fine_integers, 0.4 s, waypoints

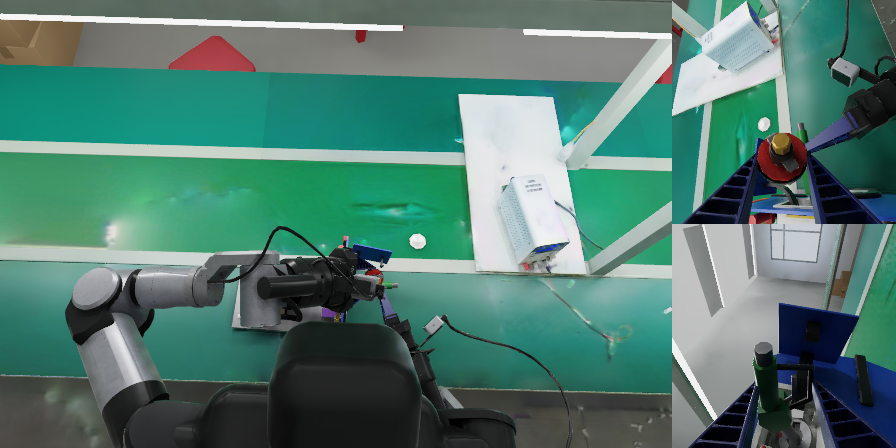R 349 -121 160, 93 31 22, 24 -5 -97, 46. L 327 -88 302, 26 -73 -63, -90 6 -44, 41. Camera 30 -11 1227, 41 0 -91, 3 -100 1
34861,-12100,16028,-12254,7722,-11460,4556,32726,-8761,30194,15898,-20781,11861,4126

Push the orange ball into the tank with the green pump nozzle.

34928,-11073,15515,-12368,7656,-11521,0,32708,-8794,30205,15974,-20765,11813,0
